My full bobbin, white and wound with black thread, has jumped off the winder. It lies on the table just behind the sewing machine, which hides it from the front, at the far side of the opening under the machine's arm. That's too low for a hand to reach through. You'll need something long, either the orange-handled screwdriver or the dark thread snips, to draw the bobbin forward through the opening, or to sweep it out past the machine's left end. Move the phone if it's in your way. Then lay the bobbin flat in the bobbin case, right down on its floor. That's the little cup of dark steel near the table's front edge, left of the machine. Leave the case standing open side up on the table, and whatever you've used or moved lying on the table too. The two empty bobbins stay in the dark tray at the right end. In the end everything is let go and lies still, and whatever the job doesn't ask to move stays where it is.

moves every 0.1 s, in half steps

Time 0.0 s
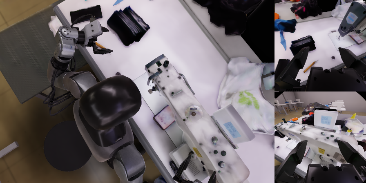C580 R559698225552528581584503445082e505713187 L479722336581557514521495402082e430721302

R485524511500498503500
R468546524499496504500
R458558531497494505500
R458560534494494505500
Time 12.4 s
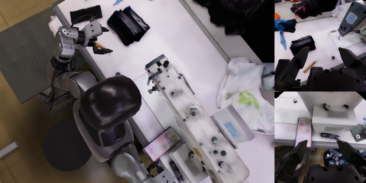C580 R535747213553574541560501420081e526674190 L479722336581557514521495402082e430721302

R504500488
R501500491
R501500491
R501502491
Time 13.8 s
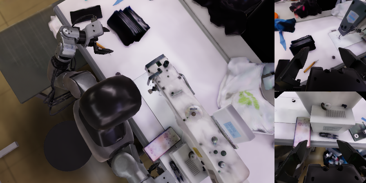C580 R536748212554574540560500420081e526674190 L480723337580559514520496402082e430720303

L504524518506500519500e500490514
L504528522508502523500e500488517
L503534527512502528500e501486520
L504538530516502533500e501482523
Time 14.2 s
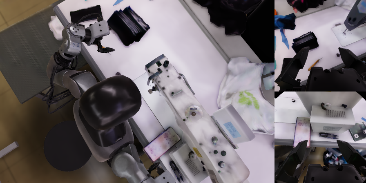C580 R536748212554574540560500420081e526674190 L481728340571569516519504402082e430718306

L501542530518504537500e501482523
L498544533520506541500e501478526
L496546537523506543500e503478527
L493546537529508545500e505476528
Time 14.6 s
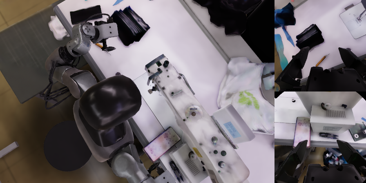C580 R536748212554574540560500420081e526674190 L481735345552582522511519403082e431714311

L491544537532512548500e506476526
L489540539536516550500e506472526
L488534541540520551500e507470527
L485530541545524551500e509470526
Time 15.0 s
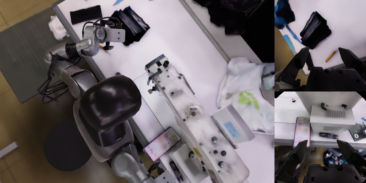C580 R536748212554574540560500420081e526674190 L479743352529589536491540409082e432709316

L487526540546528550500e510470524
L488520538548532549500e510468524
L490514535547536548500e511468523
L492510531547542548500e512468521
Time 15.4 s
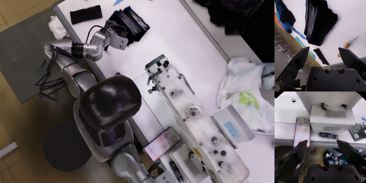C580 R536748212554574540560500420081e526674190 L476747357511582555459555427082e433703320

L496506527546546545500e512468518
L499502522543552543500e513466516
L502502514540554541500e513466516
L504502508537556538500e514466515
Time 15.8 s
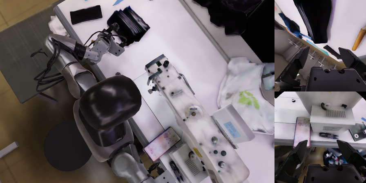C580 R536748212554574540560500420081e526674190 L475748360510570571426553459082e436697323

L506504499532558538500e515468513
L501506491526558536500e513468509
L500508486522558535500e513470509
L498510479517556532500e514470508
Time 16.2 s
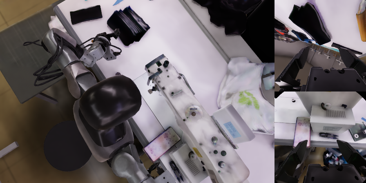C580 R536748212554574540560500420081e526674190 L475750359521562576407537495082e438691325

L496512475514552529500e513474506
L490512473507548527500e512474504
L486514471505546528500e512474504
L484512471503542524500e512476504
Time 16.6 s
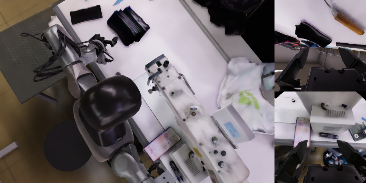C580 R536748212554574540560500420081e526674190 L472752355531563571405521523082e440686326

L485510472501536520500e510480503
L481508474499530519500e509482501
L483508478498524516500e507486500
L487506484499518512500e504490501
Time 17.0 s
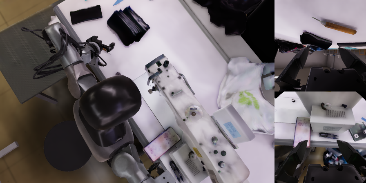C580 R536748212554574540560500420081e526674190 L470753351536567565409512539082e442684326

L493502490500512507500e504494501
L496500495500506503500e503494500
hold
hold
